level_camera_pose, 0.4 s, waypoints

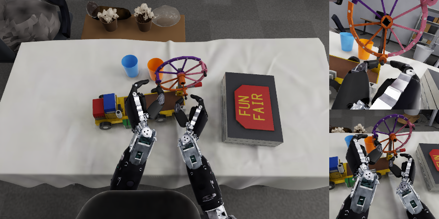R 76 670 351, -21 2 98, 94 -27 21, 24, tips 28 18 143, 16 65 141, 2 26 75, -14 30 76, -32 34 79. L -35 572 343, 42 -5 91, -86 -33 38, 28, tips -16 24 140, -5 75 137, 6 33 70, 22 35 69, 39 39 69. Camera 772, 0 91 42, 100 0 0
R519667338479502598594473521024t500500500i500500500m500500500r500500500l500500500 L491643336542495591414467538028t500500500i500500500m500500500r500500500l500500500

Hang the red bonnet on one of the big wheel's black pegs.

R522666333477503597592470523037t500498500i500501500 L487642333545498589415468542047t500497501i500503500
